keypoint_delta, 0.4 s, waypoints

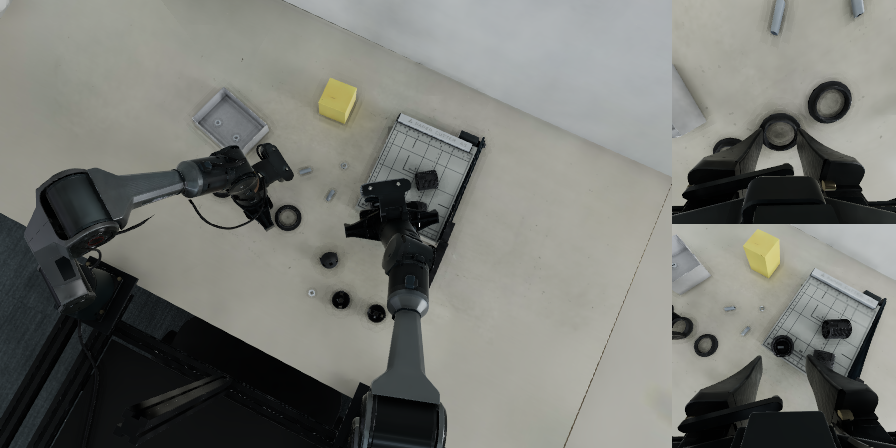R 91 986 218, -7 86 50, 99 0 15, 53. L -166 1078 260, 1 100 1, 52 0 -86, 42. Camera 1101, 0 98 19, 100 0 0

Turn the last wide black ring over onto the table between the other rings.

R500500500500500500500500500 L498507501491501511504501487
